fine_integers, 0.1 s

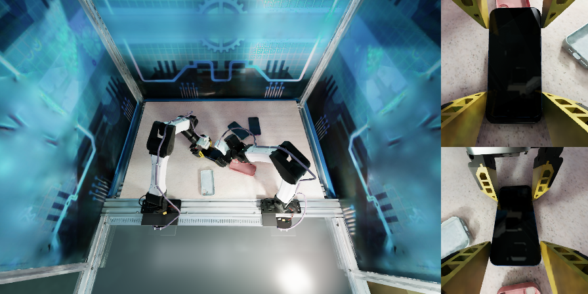R 279 -2 43, 30 55 -78, 87 -49 -1, 71. L 332 91 13, -31 -58 -75, -87 48 -1, 74. Camera -191 -5 972, 50 1 -87, 0 -100 -1
27885,-195,4252,-23183,-13508,-7995,7126,33171,9087,1321,12570,-21431,4846,7385

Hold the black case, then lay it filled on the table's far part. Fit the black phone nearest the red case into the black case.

28915,1075,3447,-23214,-13494,-8012,6462,32705,9233,606,12600,-21451,4415,3258
